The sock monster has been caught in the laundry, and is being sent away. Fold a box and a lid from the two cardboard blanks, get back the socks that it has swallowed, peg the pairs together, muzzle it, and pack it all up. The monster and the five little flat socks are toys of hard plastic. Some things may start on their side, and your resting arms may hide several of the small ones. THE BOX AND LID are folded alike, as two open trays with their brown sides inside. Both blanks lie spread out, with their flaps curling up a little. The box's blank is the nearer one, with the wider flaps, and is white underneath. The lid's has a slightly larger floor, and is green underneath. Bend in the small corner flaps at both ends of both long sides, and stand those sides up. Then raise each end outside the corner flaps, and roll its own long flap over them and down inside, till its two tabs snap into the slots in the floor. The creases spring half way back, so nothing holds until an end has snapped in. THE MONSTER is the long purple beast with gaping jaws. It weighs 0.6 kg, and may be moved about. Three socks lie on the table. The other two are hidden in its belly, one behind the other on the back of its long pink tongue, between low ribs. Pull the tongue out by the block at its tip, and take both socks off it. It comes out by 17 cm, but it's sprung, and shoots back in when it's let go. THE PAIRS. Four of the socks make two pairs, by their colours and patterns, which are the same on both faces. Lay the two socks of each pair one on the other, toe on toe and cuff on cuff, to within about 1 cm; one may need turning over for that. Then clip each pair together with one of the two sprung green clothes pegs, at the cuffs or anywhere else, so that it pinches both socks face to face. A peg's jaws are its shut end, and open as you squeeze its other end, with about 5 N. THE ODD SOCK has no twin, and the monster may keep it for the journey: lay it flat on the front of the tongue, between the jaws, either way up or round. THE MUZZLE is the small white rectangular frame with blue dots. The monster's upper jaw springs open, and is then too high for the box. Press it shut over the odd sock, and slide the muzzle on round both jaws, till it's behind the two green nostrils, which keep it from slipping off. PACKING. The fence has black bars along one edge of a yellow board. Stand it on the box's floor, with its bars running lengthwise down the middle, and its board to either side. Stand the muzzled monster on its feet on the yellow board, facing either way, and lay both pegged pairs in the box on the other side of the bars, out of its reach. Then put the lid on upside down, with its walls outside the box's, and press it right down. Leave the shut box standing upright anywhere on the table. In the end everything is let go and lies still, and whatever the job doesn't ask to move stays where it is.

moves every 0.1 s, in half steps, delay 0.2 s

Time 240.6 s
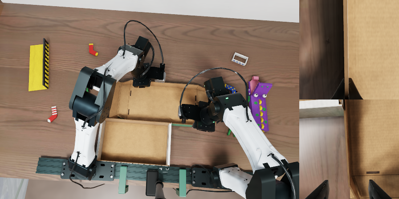C572 R546708296472596500512503599041 L502726342532594493494495400003

R516508503505492508500 L487540463480500507498
R518512503504494506500 L487540463480500507498
R515510509504494506500 L487542461480500507498
R513510507504496506500 L487542461480500507498
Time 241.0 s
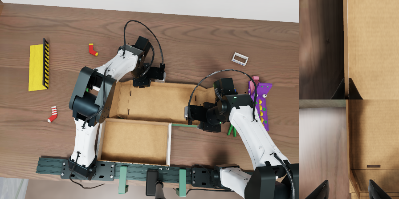C572 R550709296469595499509504600041 L502726342532594493494495400003

R513512507502496504500 L487540463480500507498
R512514505 L487540461480500507498
R513514507502498504500 L487540463480500507498
R510510505 L487540463480500507498
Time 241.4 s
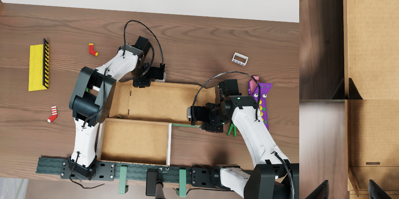C572 R552710296468595500508503600041 L502726342532594493494495400003

R506506506 L487540463480500507498
R502502506 L487540463480500507498
R503502508 L487540463480500507498
R503502508 L487540463480500507498
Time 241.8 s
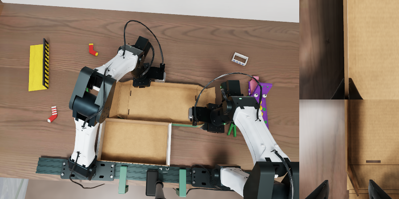C572 R553712296467594500508502600041 L502726342532594493494495400003

R502502506 L487540463480500507498
R503502508 L487540463480500507498
R503502508 L487540463480500507498
R503502508 L487540463480500507498
R503502508 L487542463480500507498
R503502508 L487542463480500507498
R502502506 L487540461480500507498
R500500504 L487540463480500507498
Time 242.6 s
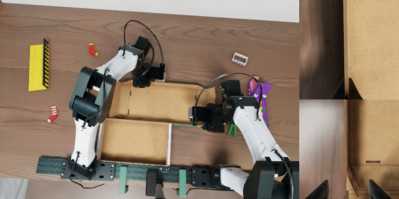C572 R553712296466594500507502600041 L502726342532594493494495400003

R500498504 L487542461480500507498
L487540461480500507498
L487542461480500507498
L487540463480500507498
L487540461480500507498
L487542463480500507498
L487540463480500507498
L487540463480500507498
L487540463480500507498
L487540463480500507498
L487540463480500507498
L487542463480500507498
R508524503 L487540463480500507498
R516548505 L487540461480500507498
R519560509 L487540463480500507498
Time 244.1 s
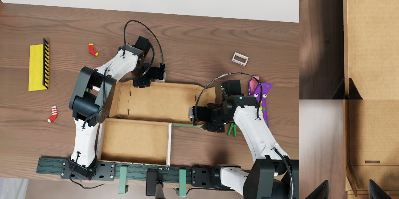C572 R554712297466594501507501600041 L502726342532594493494495400003

R517558509490500501500 L487542463480500507498
R512536535494500500500 L487540463480500507498
R510516557 L487540463480500507498
R506498556 L487540463480500507498
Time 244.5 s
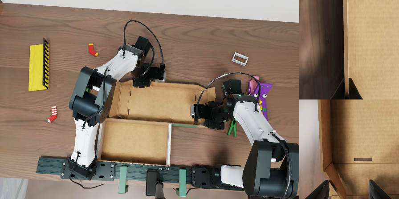C572 R557721301466594501508502600041 L502726342532594493494495400003

R503464546 L487540463480500507498
R502438530 L487540461480500507498
R503434550 L487540463480500507498
R507444572 L487540463480500507498
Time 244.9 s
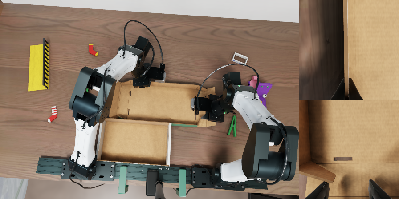C572 R558720308465594500508503600041 L502726342532594493494495400003

R504466558 L487542463480500507498
R504490556 L487540463480500507498
R504502564 L487540463480500507498
R505504570 L487540463480500507498
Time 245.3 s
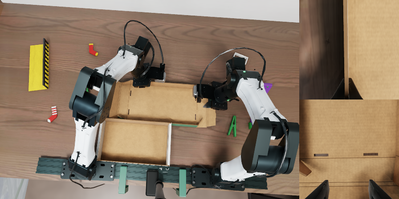C572 R558712318466594502508500600041 L502726342532594493494495400003

R505506570 L487540463480500507498
R505504574 L487540463480500507498
R505504572 L487540463480500507498
R503528542 L487540463480500507498
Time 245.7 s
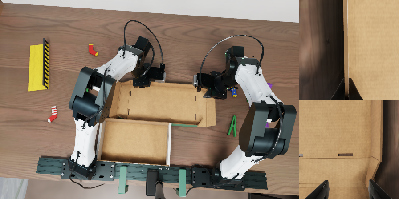C572 R559713331466594502508501600041 L502726342532594493494495400003

R501550516 L487540463480500507498
R497554482 L487540463480500507498
R495552448492500501500 L487540463480500507498
R492534416490500501500 L487540463480500507498
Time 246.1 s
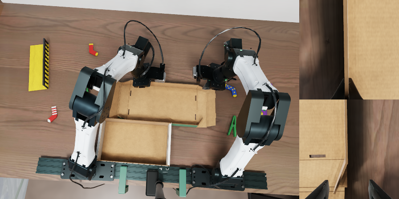C572 R560717339466594504508498600041 L502726342532594493494495400003

R492506410 L487540461480500507498
R494484440 L487540463480500507498
R495458460500510500500 L487540463480500507498
R496446470492520503500 L487540463480500507498
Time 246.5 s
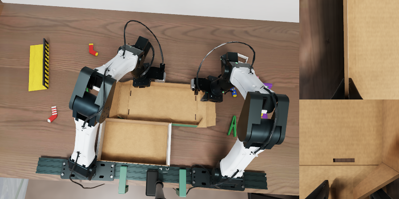C572 R559724327465594499508504600041 L502726342532594493494495400003

R498434474484532505500 L487540463480500507498
R501426486483542509500 L487540461480500507498
R512438499483548511500 L487540463480500507498
R518450501483548511500 L487540463480500507498
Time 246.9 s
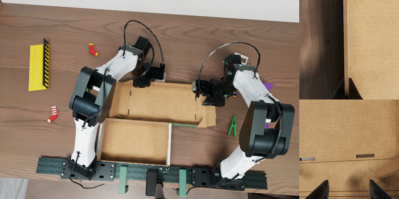C572 R559718321464593495516512598041 L502726342532594493494495400003

R524464494481548513490 L487540463480500507498
R523472490479546513490 L487540463480500507498
R523478488477546516488 L487540463480500507498
R523482488477546516493 L487540463480500507498
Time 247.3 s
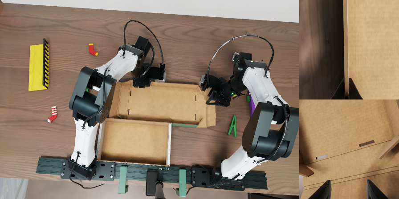C572 R563712320457590493537524590035 L502726342532594493494495400003

R521488491475544518490 L487540463480500507498
R521492489473544518493 L487540463480500507498
R519496491471544518492 L487540463480500507498
R520498495471544518495 L487540463480500507498
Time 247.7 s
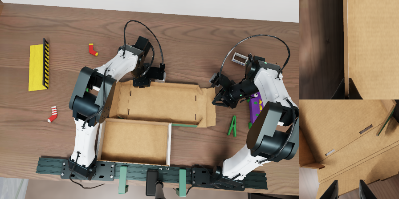C572 R568710317449585493553538575021 L502726342532594493494495400003

R516502499471544516495 L487540463480500507498
R514504501471544516500 L487540463480500507498
R512506501471544518500 L487540463480500507498
R514506503469544518500 L487540461480500507498
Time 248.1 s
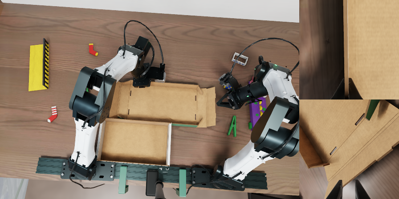C572 R572710315440580493564553556013 L502726342532594493494495400003

R512506503469544518500 L487540463480500507498
R512506503469544518500 L487540463480500507498
R508516503469546518495 L487540463480500507498
R504526504469544518495 L487542463480500507498
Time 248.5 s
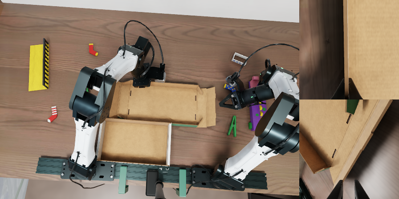C572 R575712315432573496568565533012 L502726342532595493494495400003

R498524502477532514500 L487540463480500507498
R490524495479526511500 L487540463480500507498
R487524491481520511500 L487540463480500507498
R487524489481518511500 L487540461480500507498
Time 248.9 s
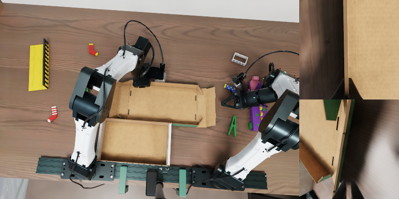C572 R577715317427569502568572513005 L502726342532595493494495400003

R487524489483516511500 L487540463480500507498
R487522489483516509500 L487540463480500507498
R487522489483514509500 L487540463480500507498
R487526487483514509500 L487540463480500507498
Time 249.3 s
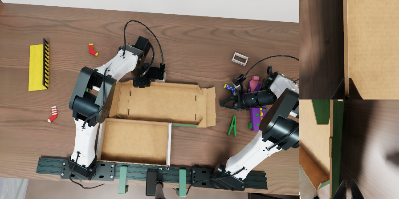C572 R576718317426567505567574505005 L502726342532595493494495400003

R489522487485512509500 L487540463480500507498
R489514487486508507500 L487540463480500507498
R491508489490506505500 L487540463480500507498
R491508489490504505500 L487540463480500507498
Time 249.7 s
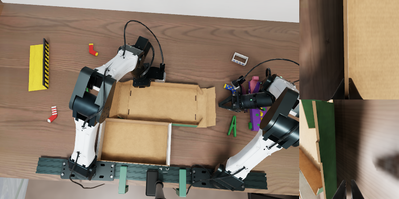C572 R576721317424565506565576498005 L502726342532595493494495400003

R491506489492504505500 L487540463480500507498
R491506489492502505500 L487540463480500507498
R491506489492502505500 L487540463480500507498
R491506489492502505500 L487540463480500507498
R491506489492502505500 L487540463480500507498
R491506489492502505500 L487540463480500507498
R491506489492502503500 L487540463480500507498
R491506489492502503500 L487540463480500507498
R491506489492502503500 L487540463480500507498
R493504490494502502500 L487540463480500507498
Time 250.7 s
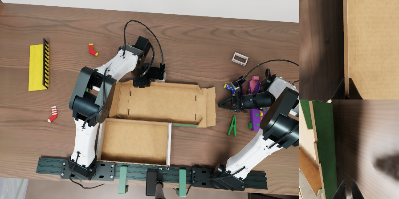C572 R576721317424565506565576497005 L502726342532595493494495400003

R493504490494502502500 L487540463480500507498
R493504490494502502500 L487540463480500507498
R493504492494502502500 L487540463480500507498
R493504492 L487540463480500507498
R493504492 L487540463480500507498
R493504492 L487540463480500507498
R493504492 L487540463480500507498
R496504494 L487540463480500507498
R496502496 L487540463480500507498
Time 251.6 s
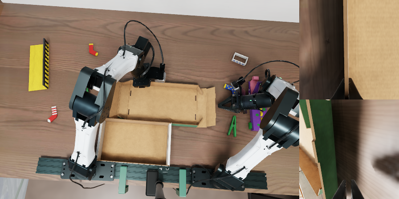C572 R575721316424564506564577495005 L502726342532595493494495400003

R498502498 L487540463480500507498
R498502498 L487540463480500507498
L487540463480500507498
R470496500 L487540463480500507498
R442490502500498502500 L487540463480500507498
R434472504500498506514 L487540463480500507498
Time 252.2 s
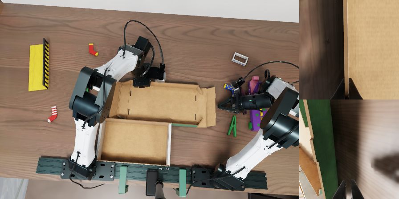C572 R575722316423564506564577494005 L502726342532595493494495400003

R441448512505500510514 L487540463480500507498
R455446517509502509523 L487540463480500507498
R455452515509502511517 L487540463480500507498
R443464514507502512519 L487540463480500507498
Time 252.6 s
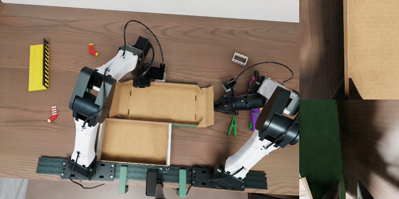C572 R566721315421561503561579492023 L502726342532595493494495400003

R437472514509502511512 L487540463480500507498
R435476512507500508500 L487540463480500507498
R441478510504502506496 L487540463480500507498
R458478509 L487540463480500507498
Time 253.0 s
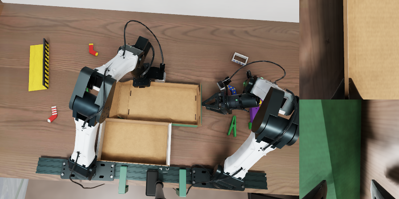C572 R559720316418557504557582493046 L502726342532595493494495400003

R468480506501502490494 L487540463480500507498
R474486506500500476500 L487540463480500507498
R480490503499498460494 L487540463480500505498
R490496499497498450500 L487540463480500505498
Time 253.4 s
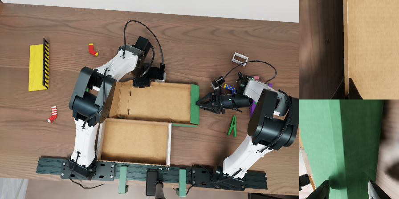C572 R552719317418557505557582492040 L502726342532595493494495400003

R490496499495500448494 L487540463480500505498
R490498499495502448500 L487540463480500505498
R492500497495502450494 L487540463480500505498
R494500496495502450500 L487540463480500505498
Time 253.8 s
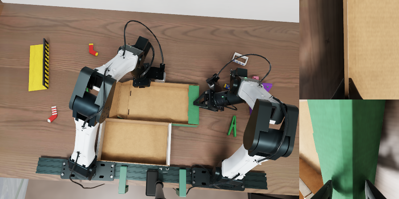C572 R551720317435576503575565493033 L501726342532595493494495400003

R496500496497502450494 L489540463480502505498
R496500498497502448495 L487540463480500505498
R498500498497500448493 L487540463480500505498
R500500502497500448495 L489540463480500505498
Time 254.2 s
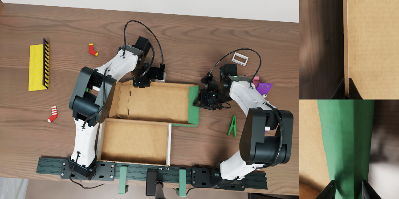C572 R551721317457590501590543492027 L501726342532595493494495400003

R500498502497502448493 L489540463480500505498
R502498502499502448495 L487540463480500505498
R506500504499502458480 L487540463480500505498
R508500503500502468481 L489540463480502505498
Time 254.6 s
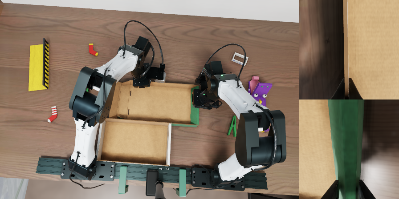C572 R552722317483599499598517492020 L501726342532595493494495400003

R500500504499502484491 L489540461480500505498
R498498502499502492492 L489538463480500505498
R498498502500502496492 L489540463480500505498
L489540463480500505498
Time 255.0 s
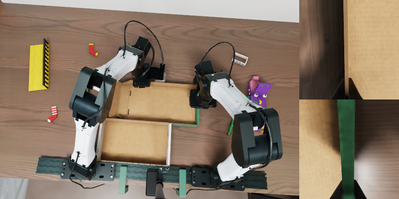C572 R553722317498600499600502492009 L501726342531595493493495400003

L489540461480500505498
L489538461480500505498
L489540461480500505498
L489538463480500505498
L489538463480500505498
L489538463480500505498
L489538463480500505498
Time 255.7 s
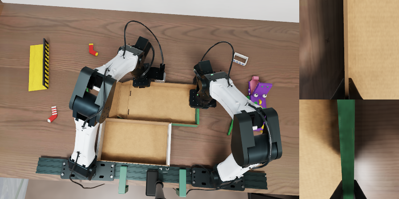C572 R553722317500600498600500492009 L501726342531595493493495400003

L489538463480500505498
L489538463480500505498
L489538463480500505498
L489538463480500505498
L492530470484500503516
L495520480490500503516
L497510492496500500530
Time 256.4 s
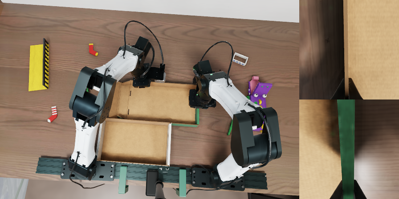C572 R553722317501600498600499492009 L501726342531595493493495400005

L501496512504498498519
L499464516504498496509
R502500504 L495432520504496496500
R502500504 L496432524506496496500
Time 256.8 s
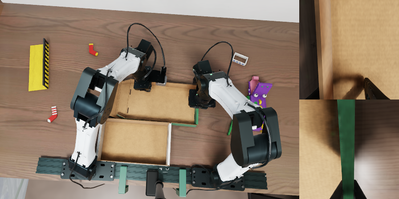C572 R553722317500600498599500490009 L502727339529595490492492401036

R493492522500496498492 L498418526508496493500
R483484543500494498492 L498412524506496494500
R485486543504494498492 L498426526506496494500
R483498551506496498492 L479438509509496489500
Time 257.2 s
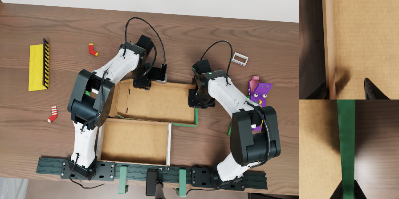C572 R552722317499600495600500492009 L501719339527596489492491401036

R484506555506498496492 L457452487507496487500
R485508549504494496492 L447466484505496492500
R490518527498492496492 L435482484505496492506
R497528512494492494492 L425496483508496493506
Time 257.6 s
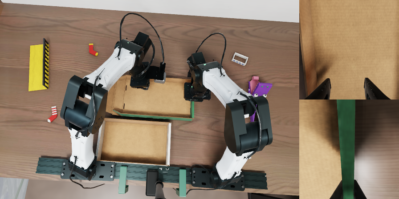C572 R548722325499600495600500493009 L499710334529595490493492401037

R500536504492492495492 L422502479508498493500
R502534498494494494492 L422498479508498493500
R502534496494494496492 L422498477510500493500
R504534494494494496492 L426498479510500493500
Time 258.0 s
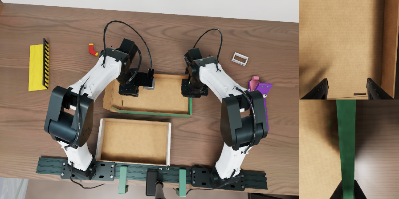C572 R546723328500600494600500493009 L488709327530595491495492400042

R504534494494494496492 L429498481510500495500
R504534494494494494492 L435498484510500495500
R504534494496494494492 L439500488508500495500
R506534494496494494492 L447500494508500495500
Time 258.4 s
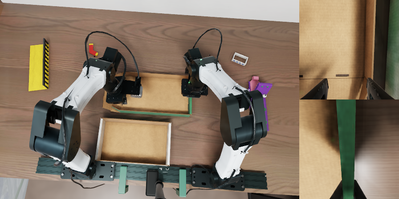C572 R546723328500600494600500493009 L477709319531595493496494400042

R506534494494494496492 L462500503508500495500
R503534492494494496492 L470508506506502496500
R504534494494494496492 L474514508506500496500
R506534494496492496492 L475518510506500496500
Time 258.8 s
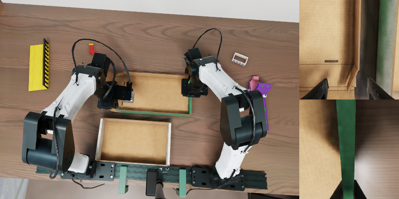C572 R546723328500600494600500493009 L471709315532595494496495400042

R506534494496492496492 L477516512506498496500
R505534492494494496492 L479514513506498496500
R505534492494492496492 L479512511506498496500
R506534494496492496492 L479512511506498496500
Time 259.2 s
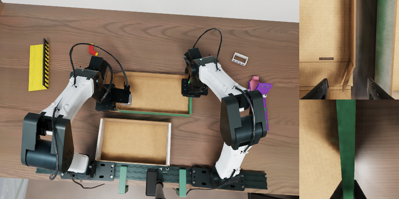C572 R546723328500600494600500493009 L469712314532594494496495400042

R506534494496492496492 L481510513506498496500
R506534494496494496492 L483506517506498498500
R505534492494494496492 L485502519506498498500
R505534492494492496492 L487500519506498498500
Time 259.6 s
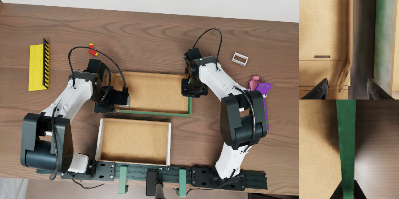C572 R546723328500600494600500493009 L468714312533594494496495400042

R506534494496492496492 L487500519506498498500
R506534494496494496492 L487500519506498498500
R505534492494494496492 L485500519506498498500
R505534492494492496492 L487500519506498498500
R506534494496492496492 L489500515
R506534494496492496492 L491500513
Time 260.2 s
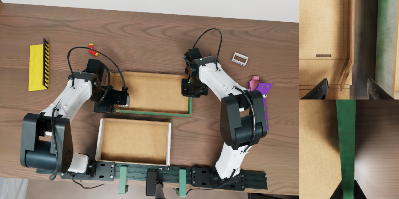C572 R546723328500600494600500493009 L467714313533594495496496400042

R506534494494494496492 L491500513
R506534494494494496492 L493500513
R506534494496492496492 L491500513
R506534494496492496492 L491500513
R505534492494492496492 L493500513
R505534492494492496492 L493500513
R506534494496494496492 L493500513
R506534494496494496492 L491500513
R505534492496492496492 L493500513
R505534492496492496492 L495500510
R505534492494494496492 L495500510
